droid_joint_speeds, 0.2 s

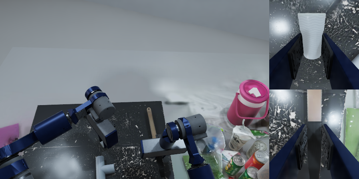R joints -73 110 70 -89 -15 99 9, 436 -78 47, 24 5 -97, 19 -98 0, 20. L joints -131 -99 146 -63 -28 94 -3, 485 138 39, 1 0 -100, -77 -64 0, 24. Camera 38 -15 882, 66 4 -75, 6 -100 -1

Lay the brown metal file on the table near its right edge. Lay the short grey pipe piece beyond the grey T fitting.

[-0.04, -0.06, 0.03, 0.17, 0.00, -0.24, 0.02, 1.00, 0.12, -0.11, -0.15, 0.14, 0.23, -0.07, 0.13, 1.00]
